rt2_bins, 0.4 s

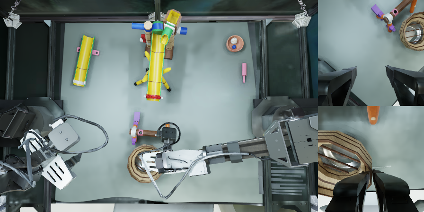R -156 -21 76, -23 4 -97, -11 -99 -1, 3. L -71 237 263, 13 -23 -96, -73 -68 6, 42. Camera 3 -2 854, 7 0 -100, 0 -100 0

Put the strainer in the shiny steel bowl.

0 128 129 129 129 128 127 148 128 128 128 128 128 128 78
